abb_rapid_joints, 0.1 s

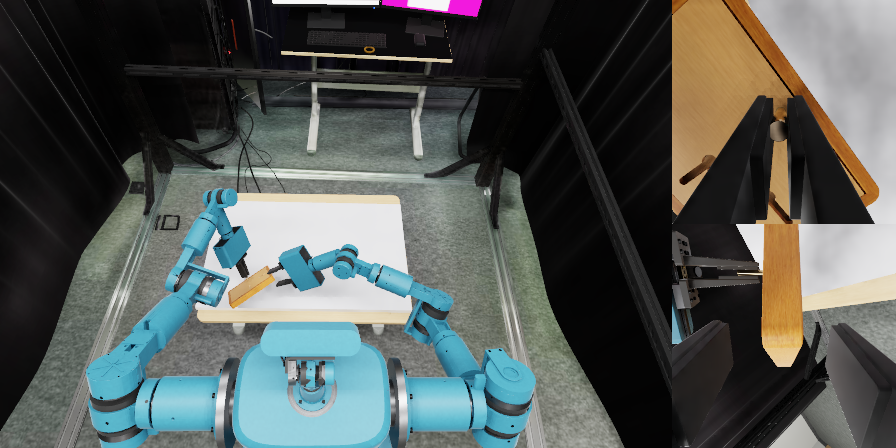R joints 150 -98 18 69 74 -48 -86, 468 146 183, 3 80 -60, -49 -51 -71, 46. L joints -143 -97 108 -40 -37 114 -100, 515 266 121, -47 -29 -84, 88 -29 -39, 6. Camera -182 -21 1433, 57 -2 -82, 0 -100 3
T_ROB_R: MoveAbsJ [150.3,-98.2,18.1,69.2,73.9,-48.1,-86.2], vmax, fine, tool0;
T_ROB_R: g_MoveTo 46.0;
T_ROB_L: MoveAbsJ [-143.4,-97.1,107.9,-40.1,-37.0,113.9,-100.1], vmax, fine, tool0;
T_ROB_L: g_MoveTo 6.2;

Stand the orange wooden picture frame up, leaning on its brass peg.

T_ROB_R: MoveAbsJ [149.1,-99.1,19.5,68.2,73.0,-48.5,-88.3], vmax, fine, tool0;
T_ROB_R: g_MoveTo 44.8;
T_ROB_L: MoveAbsJ [-143.4,-97.5,107.9,-40.0,-37.1,113.9,-100.1], vmax, fine, tool0;
T_ROB_L: g_MoveTo 0.0;
